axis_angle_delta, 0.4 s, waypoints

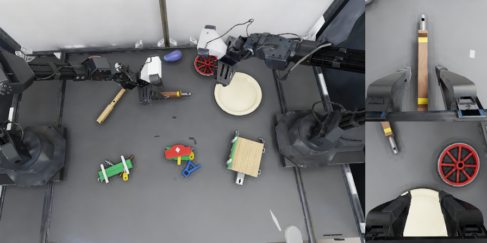R 227 -162 137, 23 30 -93, 93 -33 12, 39. L 205 21 40, -2 -66 -75, -100 1 1, 36. Camera -162 -30 810, 31 -1 -95, -6 -100 -1

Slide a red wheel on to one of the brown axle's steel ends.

right position: 5.2 0.6 -2.5; rotation: -0.79 0.57 -0.22 11.1; gripper: 3.8
left position: 0.4 -0.3 1.1; rotation: -0.80 -0.53 0.28 1.9; gripper: 3.6
